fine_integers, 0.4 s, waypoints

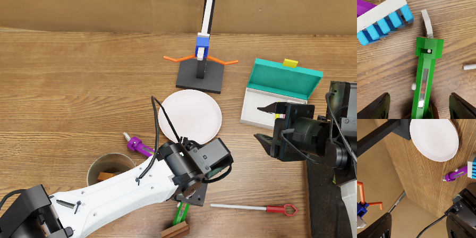R 290 -174 286, 54 51 -66, -81 10 -58, 51. L 204 -25 98, 15 -4 -99, -22 -98 0, 54. Camera -2 -2 867, 46 -1 -89, 1 -100 1
28973,-17366,28597,-16859,15627,-657,5136,20423,-2492,9776,30923,-3432,2425,5432

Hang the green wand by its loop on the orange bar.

28993,-17343,28621,-16848,15628,-652,5168,19401,-2668,8044,30419,-4985,2273,5498
